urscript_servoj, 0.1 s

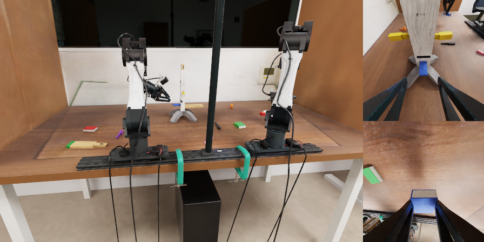R joints -35 105 75 -68 -4 -31, 245 -412 84, -9 15 -98, -10 -98 -14, 40. L joints 2 131 103 -66 58 95, 435 126 119, 1 -85 -52, -100 0 -1, 59. Camera -597 174 378, 93 -11 -36, -12 -99 0
servoj([-0.6195, 1.8346, 1.3043, -1.1934, -0.0692, -0.5383]) # right
rq_move(154) # right
servoj([0.0373, 2.2943, 1.8042, -1.1471, 1.0192, 1.6629]) # left
rq_move(104) # left

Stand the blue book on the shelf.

servoj([-0.5544, 1.7465, 1.2885, -1.2187, -0.2304, -0.6551]) # right
rq_move(183) # right
